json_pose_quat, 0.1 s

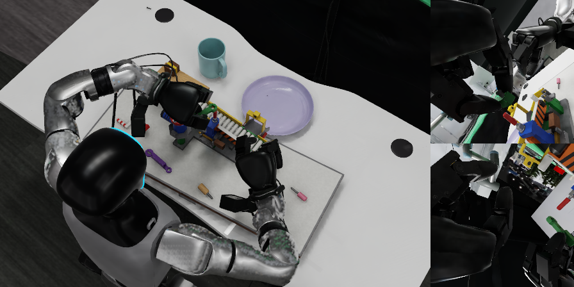R 347 -90 192, 86 30 -42, 0 81 58, 21, tips -9 69 131, -7 100 128, -48 45 62. L 329 52 230, 65 -24 -72, 36 93 1, 11, tips 6 -81 128, 8 -94 127, -40 -46 63. Camera -286 -384 1383, 42 27 -86, 55 -84 0
{"right": {"position": [0.347, -0.090, 0.192], "rotation": [0.470, 0.149, 0.828, 0.268], "gripper": 0.021, "thumb": [-0.009, 0.069, 0.131], "index": [-0.007, 0.100, 0.128], "middle": [-0.048, 0.045, 0.062]}, "left": {"position": [0.329, 0.052, 0.230], "rotation": [0.369, 0.170, 0.911, -0.065], "gripper": 0.011, "thumb": [0.006, -0.081, 0.128], "index": [0.008, -0.094, 0.127], "middle": [-0.040, -0.046, 0.063]}}

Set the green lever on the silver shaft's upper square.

{"right": {"rotation": [0.469, 0.148, 0.828, 0.268], "gripper": 0.026, "index": [-0.007, 0.099, 0.128]}, "left": {"position": [0.337, 0.054, 0.228], "rotation": [0.376, 0.172, 0.908, -0.067], "gripper": 0.000}}
